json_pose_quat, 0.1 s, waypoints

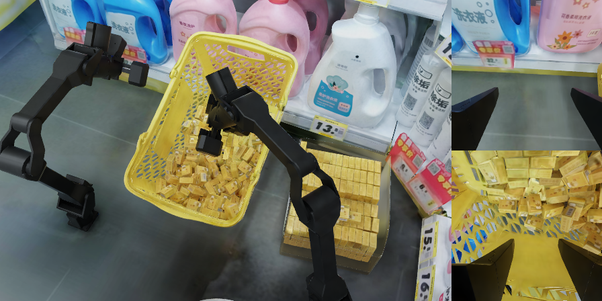R 284 88 234, 31 59 -75, -89 -10 -45, 52. L 352 357 277, 76 1 -65, 2 -100 0, 86. Camera -406 -253 1064, 58 24 -78, 38 -92 0
{"right": {"position": [0.284, 0.088, 0.234], "rotation": [0.351, -0.738, 0.573, 0.060], "gripper": 0.052}, "left": {"position": [0.352, 0.357, 0.277], "rotation": [0.003, -0.907, -0.008, -0.420], "gripper": 0.086}}

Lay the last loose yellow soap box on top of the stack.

{"right": {"position": [0.301, 0.114, 0.195], "rotation": [0.347, -0.627, 0.651, 0.248], "gripper": 0.054}}
